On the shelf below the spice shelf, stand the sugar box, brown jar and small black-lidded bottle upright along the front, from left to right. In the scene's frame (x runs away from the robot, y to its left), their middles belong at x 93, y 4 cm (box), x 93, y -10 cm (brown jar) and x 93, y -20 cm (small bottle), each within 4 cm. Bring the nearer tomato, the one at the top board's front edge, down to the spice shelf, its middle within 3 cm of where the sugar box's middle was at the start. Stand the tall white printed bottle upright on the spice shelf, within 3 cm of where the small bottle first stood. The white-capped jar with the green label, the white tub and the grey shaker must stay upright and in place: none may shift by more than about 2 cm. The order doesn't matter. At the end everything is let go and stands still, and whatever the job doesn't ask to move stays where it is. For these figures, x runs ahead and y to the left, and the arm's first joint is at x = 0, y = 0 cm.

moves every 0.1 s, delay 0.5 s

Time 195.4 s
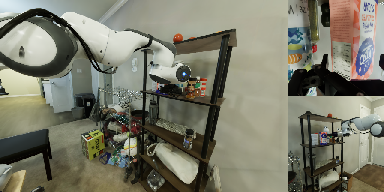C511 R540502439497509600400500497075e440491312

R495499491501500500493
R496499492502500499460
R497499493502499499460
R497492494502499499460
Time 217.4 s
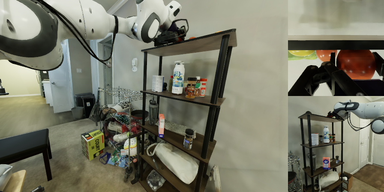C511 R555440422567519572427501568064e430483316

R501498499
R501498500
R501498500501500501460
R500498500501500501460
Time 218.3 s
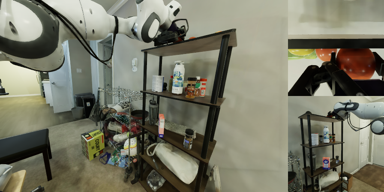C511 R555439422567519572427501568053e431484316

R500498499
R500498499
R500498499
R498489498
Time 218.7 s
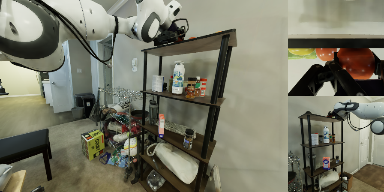C511 R555440422567519572427501568053e431484316

R495481497
R495482498
R496486499
R499493500
R501497500
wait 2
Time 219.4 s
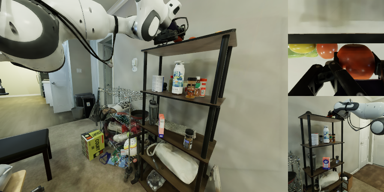C511 R554436421567519571427500569053e431484316

R500498500
R499497499
R499497499
R499498499
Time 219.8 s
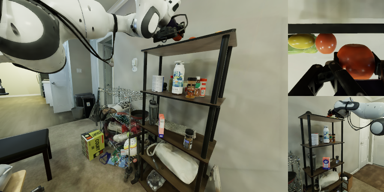C511 R554435421567518572427500569053e432485316

R499498499
R500498499
R500498499
R497498498
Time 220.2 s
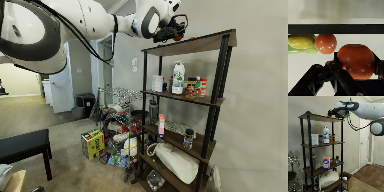C511 R554435421567518572427500569053e432485316

R494498497
R490498496
R486498494
R481499492
R478500491
R474501489
R472503487
R469505485
R466506483
R463509482
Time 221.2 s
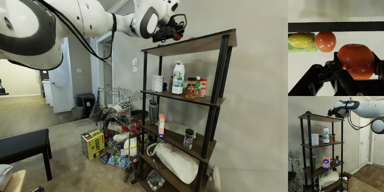C511 R552434421568517571428499569053e428481315

R461511482
R460515482
R460519482
R463530485497500501490
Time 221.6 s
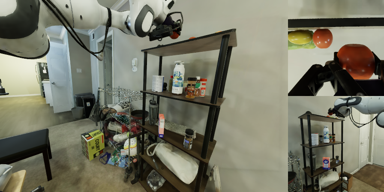C511 R547433419568516571428499569053e421473311

R466539488497501501490
R470549493498502501490
R474555496499503502490
R477553497500503502490
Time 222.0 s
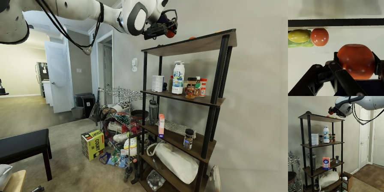C511 R539433416568516571428499569053e414466306

R478552498500502502490
R479551498500502502490
R479551497
R481539496
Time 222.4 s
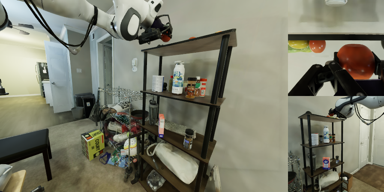C511 R534443416570518569430501571053e408462303

R482540496
R483541497500500501490
R482546499
R482539500
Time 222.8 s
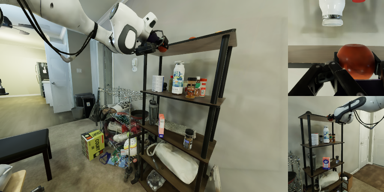C511 R531457418572519567432501573053e405462303

R483541501
R483543502500499500490
R483547503
R486536500500499500490
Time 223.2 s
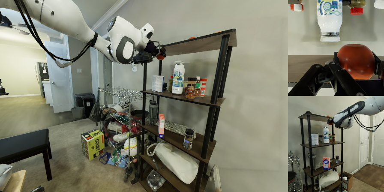C511 R529469419572521566433500574053e404462304

R490537502500498500490
R492538505
R494543506500497500490
R501543512
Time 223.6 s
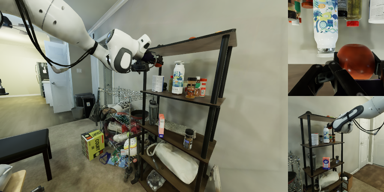C511 R526481421572522566432500574053e404462306

R507541518
R510533519
R516526525
R520522529503498498490
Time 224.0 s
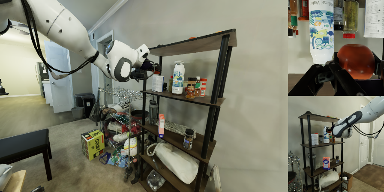C511 R525492423571523567431501573053e407465308

R517513525503498498490
R520513525503499498490
R522512526503499498490
R522513530502499498490
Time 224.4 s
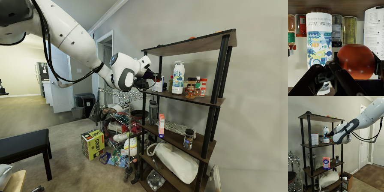C511 R528506427570525567431501572053e412470313

R523516532
R522518530
R519518527
R514513521
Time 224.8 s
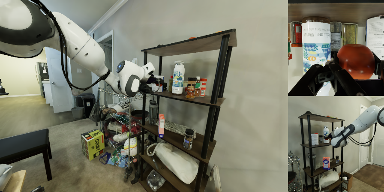C511 R534512434570525568430500572053e418478319

R508512514
R503510510
R500507507
R498505505
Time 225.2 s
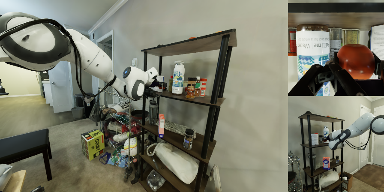C511 R541518440570525568430501572053e424486324

R497504504
R497504503
R496504503
R496502503503499499490
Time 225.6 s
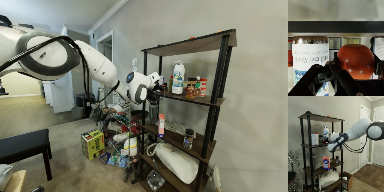C511 R543524443570525568430501572053e427493327

R496502503503499499490
R496503502
R496504502
R496504502501499499535
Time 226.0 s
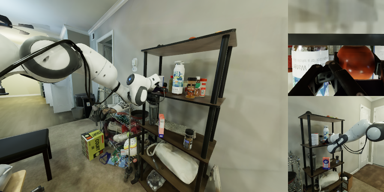C511 R544527444569525567430501572053e427494328

R496503502501499499535
R496503502501499499535
R496502502501499499527
R496500502501499499518
